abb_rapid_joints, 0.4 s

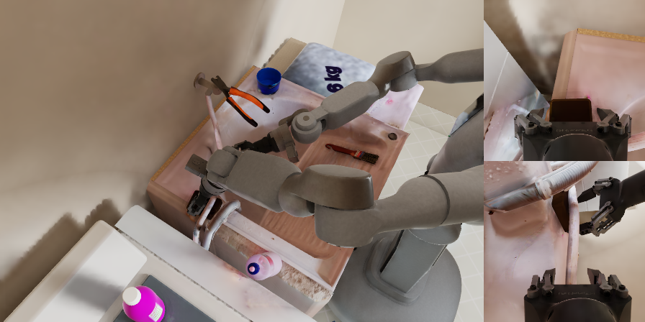R joints -14 87 -52 65 -33 -15 -9, 632 266 46, 64 69 -34, 25 23 94, 54. L joints 137 44 -59 -76 -145 25 -20, 632 410 19, 40 7 -91, 17 -98 0, 89. Camera 248 739 1001, 29 -46 -84, -84 -54 0
T_ROB_R: MoveAbsJ [-13.8,86.8,-52.2,65.3,-32.6,-15.2,-9.2], vmax, fine, tool0;
T_ROB_R: g_MoveTo 53.7;
T_ROB_L: MoveAbsJ [136.9,43.9,-58.9,-75.7,-144.9,25.2,-20.3], vmax, fine, tool0;
T_ROB_L: g_MoveTo 89.3;

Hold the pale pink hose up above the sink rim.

T_ROB_R: MoveAbsJ [-14.0,85.3,-52.3,68.2,-32.8,-16.3,-9.8], vmax, fine, tool0;
T_ROB_R: g_MoveTo 55.3;
T_ROB_L: MoveAbsJ [135.6,43.2,-58.6,-77.0,-144.9,25.5,-20.8], vmax, fine, tool0;
T_ROB_L: g_MoveTo 90.4;
